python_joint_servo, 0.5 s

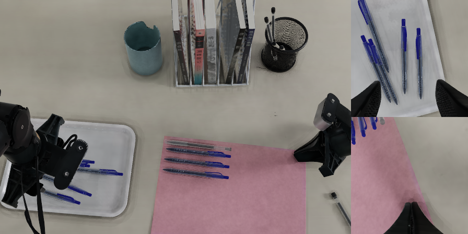R joints -18 119 -54 49 62 -110, 288 -242 15, -5 69 -72, 80 -40 -44, 0. L joints -13 83 -46 -1 58 102, 223 249 105, -1 1 -100, -93 37 2, 57. Camera 3 -4 853, 40 2 -92, 1 -100 -2
right.servo_j([-0.318, 2.077, -0.936, 0.853, 1.075, -1.917])
right.gripper.move(0.000)
left.servo_j([-0.219, 1.453, -0.811, -0.024, 1.014, 1.776])
left.gripper.move(0.057)

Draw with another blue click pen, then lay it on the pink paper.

right.servo_j([-0.317, 2.084, -0.933, 0.847, 1.057, -1.917])
left.servo_j([-0.163, 1.630, -0.682, -0.040, 0.697, 1.855])
left.gripper.move(0.019)
